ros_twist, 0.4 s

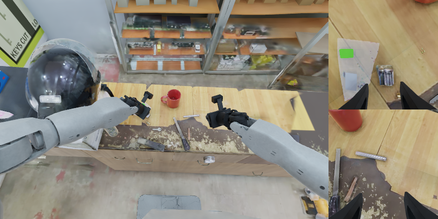R 524 -177 175, 54 20 -82, 34 -94 0, 51. L 598 169 64, 34 -25 -91, -58 -82 1, 39. Base. Head 0 62. Camera 162 62 892, 48 0 -88, 2 -100 1

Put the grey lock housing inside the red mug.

right_twist: {linear: {x: 0.000, y: 0.000, z: 0.000}, angular: {x: 0.00, y: 0.00, z: 0.00}}
right_gripper: {position: 0.052}
left_twist: {linear: {x: 0.003, y: 0.015, z: -0.017}, angular: {x: 0.01, y: -0.03, z: 0.02}}
left_gripper: {position: 0.040}
cmd_vel: {linear: {x: 0.000, y: 0.000}, angular: {z: 0.000}}
head: {pan: 0.00, tilt: 0.00}
